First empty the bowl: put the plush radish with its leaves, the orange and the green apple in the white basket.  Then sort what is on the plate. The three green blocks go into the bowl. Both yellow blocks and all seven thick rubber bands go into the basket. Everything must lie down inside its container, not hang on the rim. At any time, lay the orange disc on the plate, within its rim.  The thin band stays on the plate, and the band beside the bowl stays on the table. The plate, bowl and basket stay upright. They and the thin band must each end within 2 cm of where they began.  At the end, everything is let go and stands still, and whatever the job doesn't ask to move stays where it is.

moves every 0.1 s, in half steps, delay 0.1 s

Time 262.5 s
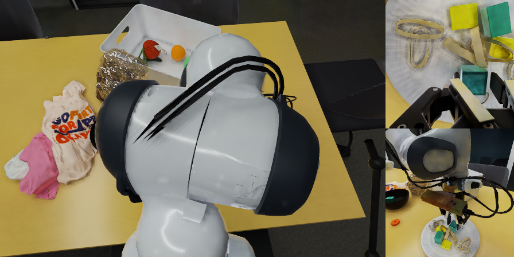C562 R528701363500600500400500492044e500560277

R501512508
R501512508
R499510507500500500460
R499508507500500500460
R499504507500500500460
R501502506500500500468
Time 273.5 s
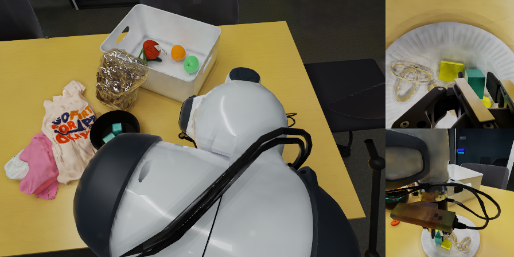C562 R527700342501600499407500464034e501557258

R494506501
R494504501
R494504501
R497504500
R498504499
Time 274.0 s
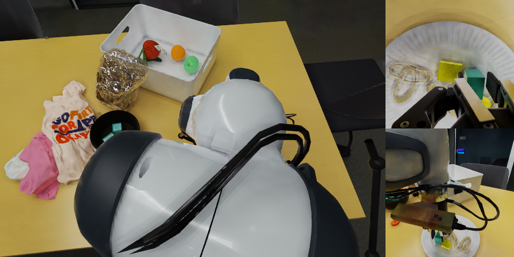C562 R526700342500600499407500464034e501557259

R500504500500500500465
R500502500500500500465
R500500500500500500468
R500500500500500500478
R499484494500500500478
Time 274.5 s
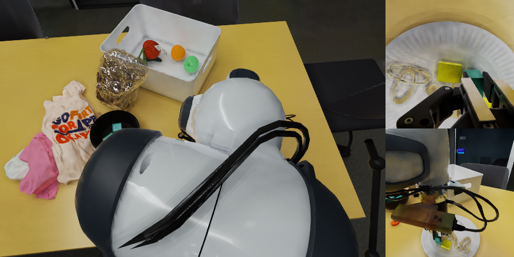C562 R526700342500600500407500464022e501557257

R500470490500500500478
R499442489
R500414487
R503398487
R507392488
R508418486
R512446484499502494490
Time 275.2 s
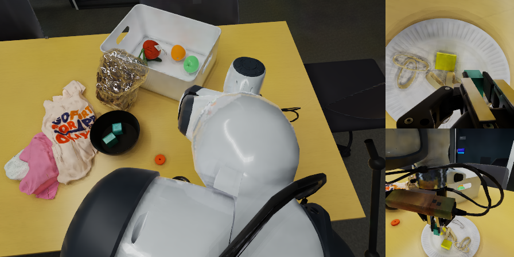C562 R524689342497600500407497463022e501556249

R512470484498504493490
R514482483496504492490
R514488483496504492490
R514488483496504492490
R511488486497504495490
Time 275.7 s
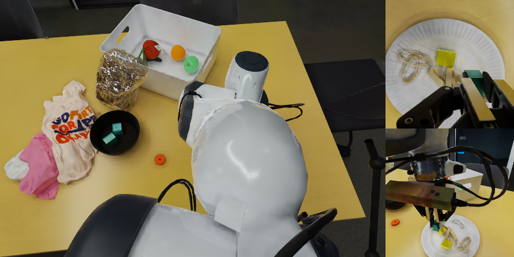C562 R525685342498600501407499464022e501557244

R506490489
R502492494
hold
hold
hold
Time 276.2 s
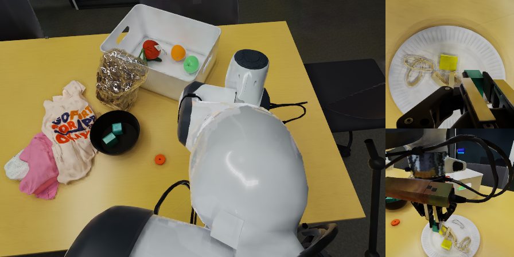C562 R526683340500600500406500465022e500557242

R499504502
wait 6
R476498504500494500490
R451492507500490500490
R406482510500480500490
R364472510500474500490
R336462508500462503490
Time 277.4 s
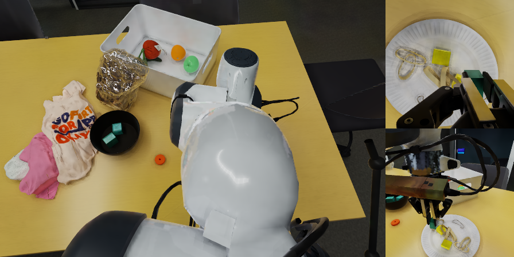C562 R517683342502600499410501457022e499557241

R320458505502454504490
R317456503501444506490
R319456502501436506490
R321458504499430507490
R323460508497428508490
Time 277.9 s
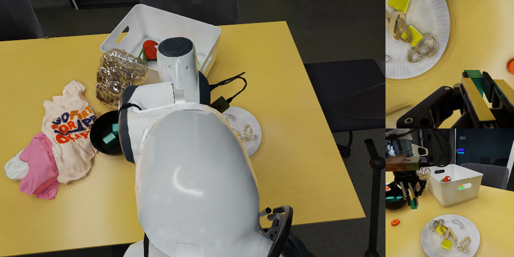C562 R485676344503600501430503429022e499557238

R322470509495432506490
R321480514495438506490
R322510515493448505490
R324540516492454504490
R357582517492468504490
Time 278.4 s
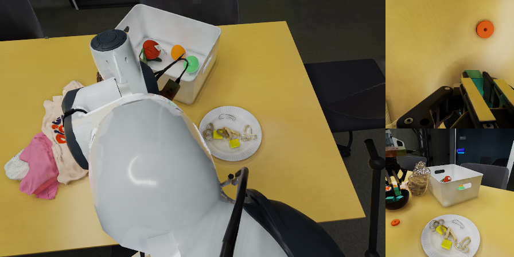C562 R454673344502600502460503409022e497557245

R385616516493480505490
R429622515493490505490
R462612513493496505490
R477588513496498505490
R483568509
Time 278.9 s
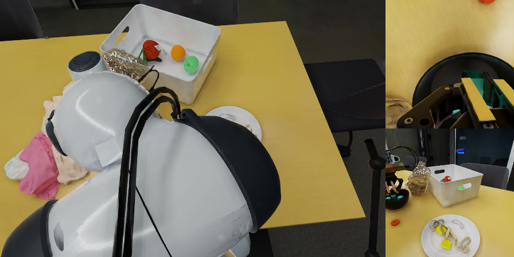C562 R442690345502600500468501405022e489557259

R485542509
R488522506
R489510504
R489504504
R489502504
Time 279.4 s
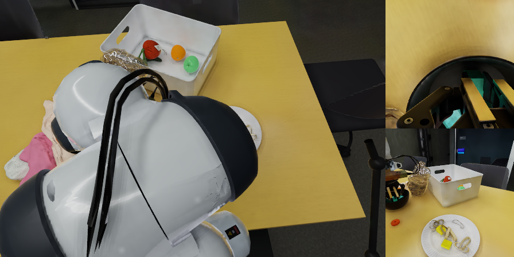C562 R441697345502600500468501405022e486558265

R489502504
R490502503499500504514
R492504501498500503512
R494504501499498502512
R496504502499498502505
